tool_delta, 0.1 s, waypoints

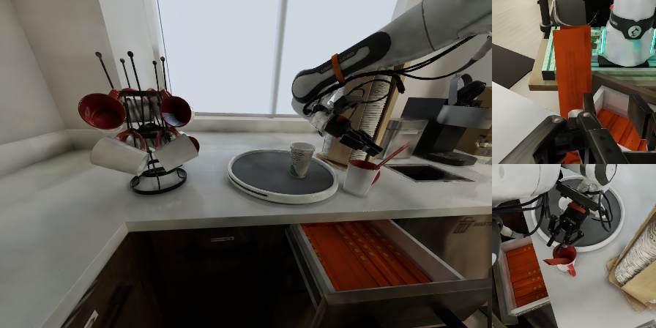R 409 156 473, 57 39 -72, -80 3 -60, 36. Camera 326, 1 41 91, 100 -3 0

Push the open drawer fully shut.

R499579529505481515499
